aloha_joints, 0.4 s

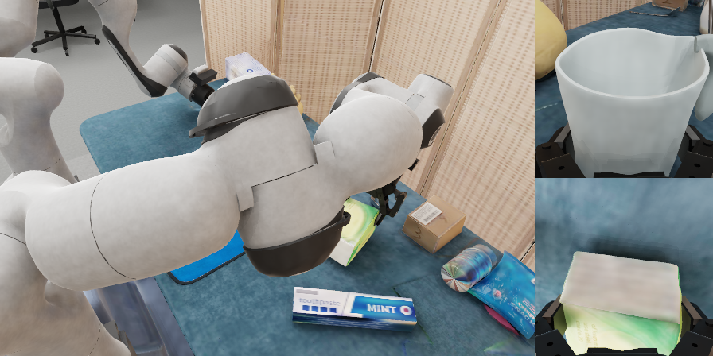R joints -34 66 58 -76 -45 92 -42, 631 -204 69, -38 1 -92, 35 -92 -15, 77. L joints 59 48 -28 -113 -62 125 96, 573 372 39, 47 -79 -38, -83 -55 12, 70. Camera 140 -627 698, 37 66 -65, 87 -49 0
[1.029, 0.837, -0.490, -1.968, -1.080, 2.179, 1.671, 0.82, -0.586, 1.153, 1.005, -1.323, -0.790, 1.610, -0.725, 0.91]

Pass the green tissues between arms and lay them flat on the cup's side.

[1.036, 0.859, -0.496, -1.963, -1.100, 2.189, 1.696, 0.35, -0.590, 1.129, 1.015, -1.328, -0.778, 1.592, -0.725, 0.43]
